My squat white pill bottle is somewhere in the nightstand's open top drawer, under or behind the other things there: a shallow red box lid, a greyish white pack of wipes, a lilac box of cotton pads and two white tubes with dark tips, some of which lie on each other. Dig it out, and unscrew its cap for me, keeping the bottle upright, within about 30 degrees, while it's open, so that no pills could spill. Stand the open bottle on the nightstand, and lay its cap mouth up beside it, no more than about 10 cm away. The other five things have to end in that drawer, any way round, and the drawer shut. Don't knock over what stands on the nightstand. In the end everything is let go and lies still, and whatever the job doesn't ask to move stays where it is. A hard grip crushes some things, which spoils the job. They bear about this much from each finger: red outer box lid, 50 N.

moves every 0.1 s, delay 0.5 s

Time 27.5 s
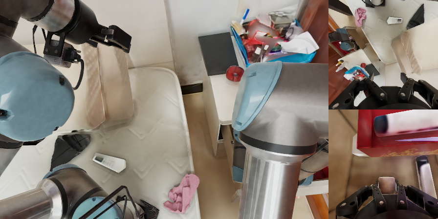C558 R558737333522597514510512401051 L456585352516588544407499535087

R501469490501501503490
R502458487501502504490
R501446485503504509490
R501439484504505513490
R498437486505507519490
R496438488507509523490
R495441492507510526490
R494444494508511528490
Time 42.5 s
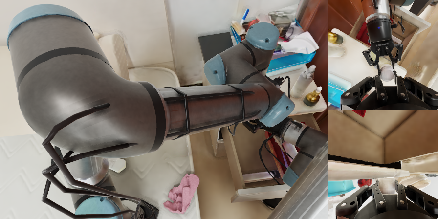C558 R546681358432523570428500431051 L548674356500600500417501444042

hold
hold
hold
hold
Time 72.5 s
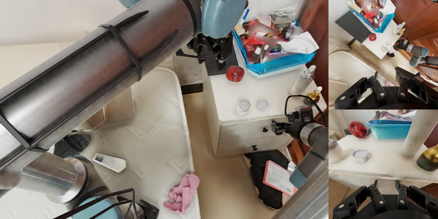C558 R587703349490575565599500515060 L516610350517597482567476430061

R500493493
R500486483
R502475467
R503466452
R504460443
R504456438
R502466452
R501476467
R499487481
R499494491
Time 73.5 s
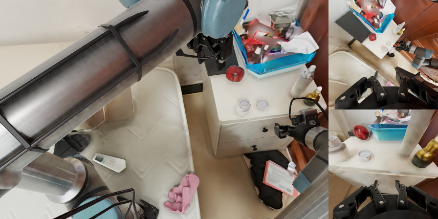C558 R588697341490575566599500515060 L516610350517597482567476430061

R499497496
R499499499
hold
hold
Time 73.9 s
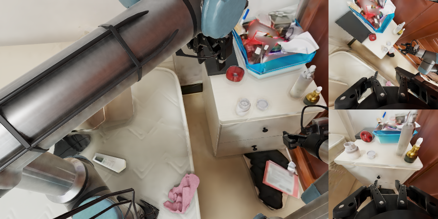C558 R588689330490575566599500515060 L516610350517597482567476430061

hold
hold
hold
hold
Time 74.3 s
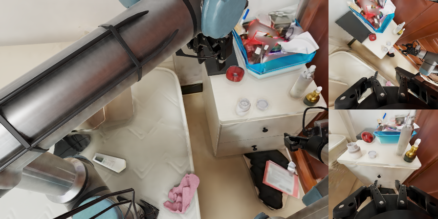C558 R588688329490575566599500516060 L516610350517597482567476430061

hold
hold
hold
hold
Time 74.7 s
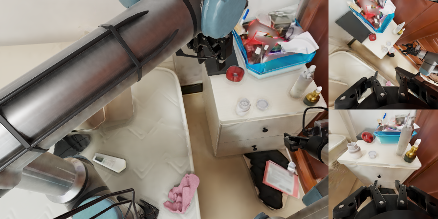C558 R588688329490575566599500516060 L516610350517597482567476430061

hold
hold
hold
hold
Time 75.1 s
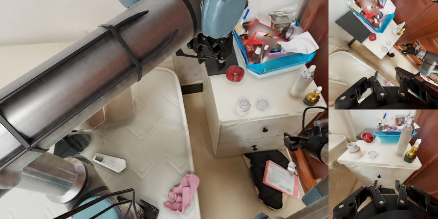C558 R588688329490575566599500516060 L516610350517597482567476430061

done
